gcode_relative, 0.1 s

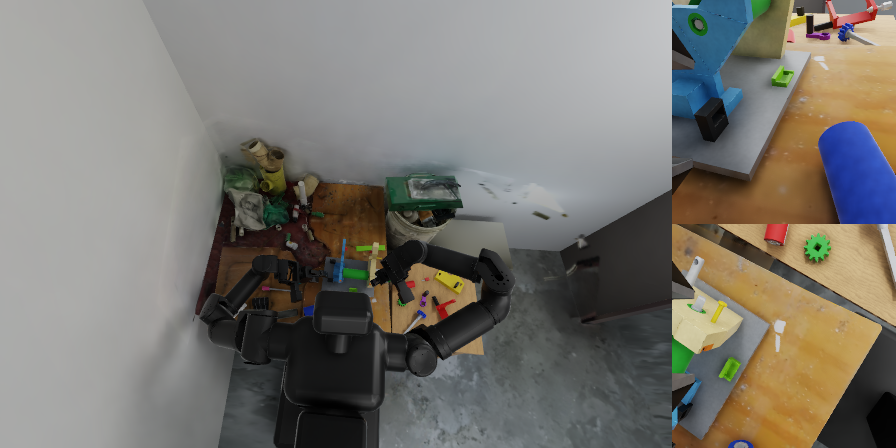R 296 -158 231, 2 16 -99, -52 84 12, 53. L 334 94 84, 14 -77 -62, -13 61 -78, 63. Camera -85 14 1424, 47 2 -88, 9 -100 2

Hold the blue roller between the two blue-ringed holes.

T1 G91 G1 X0.5 Y-2.2 Z-0.3 A0.2 B0.9 C-1.9 S54.0
T2 G91 G1 X-2.8 Y2.0 Z-0.6 A0.6 B-1.6 C-1.8 S63.9
